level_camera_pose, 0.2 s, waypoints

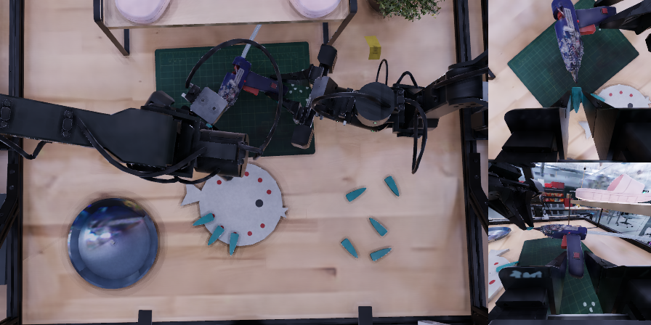R 50 768 179, -93 22 30, 31 -3 95, 26. L -68 748 100, 20 94 26, 81 0 -59, 15. Camera 844, 0 100 6, 100 0 0
R512692295407522530531497595026 L483687275520594526581500441015

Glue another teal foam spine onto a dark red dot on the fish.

R512692295407521530530497595000 L484690271518596520558506419009
